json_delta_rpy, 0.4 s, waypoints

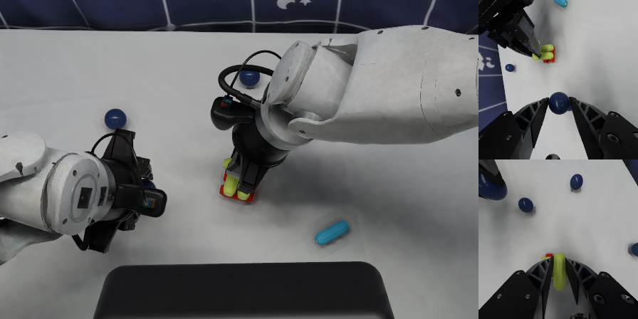R 417 4 60, 10 39 -92, 97 -25 0, 18. L 354 132 102, 38 -26 -89, -88 21 -43, 34. Camera -1 4 867, 47 0 -88, 1 -100 1

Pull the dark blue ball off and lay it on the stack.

{"right": {"position": {"x": 1.5, "y": -0.8, "z": -8.3}, "rotation": {"roll": 0.0, "pitch": -0.1, "yaw": 0.0}, "grip": 0.00}, "left": {"position": {"x": 0.1, "y": 0.0, "z": 0.0}, "rotation": {"roll": 0.0, "pitch": 0.0, "yaw": 0.1}, "grip": 0.00}}
